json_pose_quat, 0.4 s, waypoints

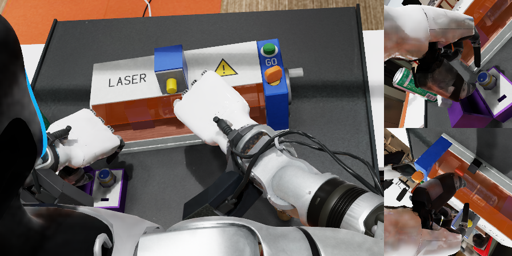R 316 -66 119, 48 15 -86, 51 75 42, 34, tips 11 78 184, 0 128 183, -11 83 117, -28 85 117, -46 87 119. L 265 105 61, 11 20 -97, -79 61 3, 32, tips 6 -79 184, -4 -128 181, -16 -83 118, -33 -83 117, -51 -87 118. Camera -117 -199 740, 55 19 -81, 11 -98 -16
{"right": {"position": [0.316, -0.066, 0.119], "rotation": [0.212, 0.315, 0.912, 0.155], "gripper": 0.034, "thumb": [0.011, 0.078, 0.184], "index": [0.000, 0.128, 0.183], "middle": [-0.011, 0.083, 0.117], "ring": [-0.028, 0.085, 0.117], "little": [-0.046, 0.087, 0.119]}, "left": {"position": [0.265, 0.105, 0.061], "rotation": [0.094, -0.434, 0.894, 0.064], "gripper": 0.032, "thumb": [0.006, -0.079, 0.184], "index": [-0.004, -0.128, 0.181], "middle": [-0.016, -0.083, 0.118], "ring": [-0.033, -0.083, 0.117], "little": [-0.051, -0.087, 0.118]}}

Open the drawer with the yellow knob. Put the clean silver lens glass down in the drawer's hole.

{"right": {"position": [0.331, -0.050, 0.156], "rotation": [0.196, 0.169, 0.958, 0.125], "gripper": 0.031}, "left": {"position": [0.263, 0.100, 0.062], "rotation": [0.096, -0.425, 0.898, 0.060], "gripper": 0.038}}
